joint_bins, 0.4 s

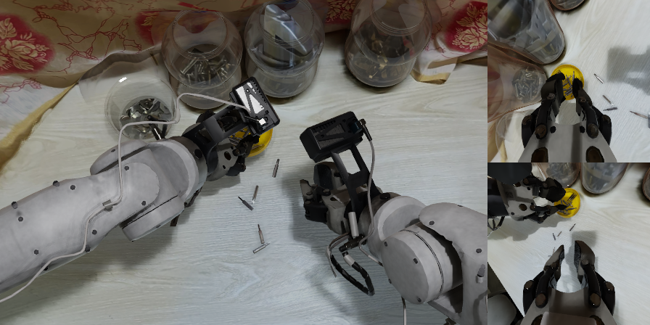R joints 9 -57 -41 -95 20 6 4, 455 -38 93, 37 60 -71, 65 -71 -26, 18. L joints 51 -63 -31 -82 62 5 -33, 520 70 46, 65 -37 -67, -65 -72 -23, 14. Camera 188 -17 1036, 28 8 -96, 26 -97 0

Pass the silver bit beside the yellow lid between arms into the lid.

119 105 152 132 162 192 147 37 124 167 118 111 98 59 155 31
